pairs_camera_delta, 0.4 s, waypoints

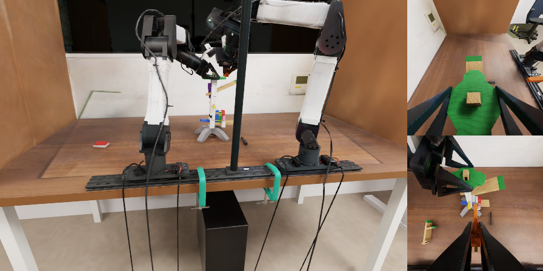R 87 -247 827, -9 43 90, 99 -4 12, 13. L 53 -264 953, 85 44 29, 13 36 -92, 72. Camera 378, 0 -93 -36

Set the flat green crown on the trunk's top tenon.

R: position x=+0 y=+0 z=+0 grip=-13 | L: position x=-1 y=+4 z=-3 rotation rx=+0.1 ry=-0.1 rz=+0.2 grip=-11
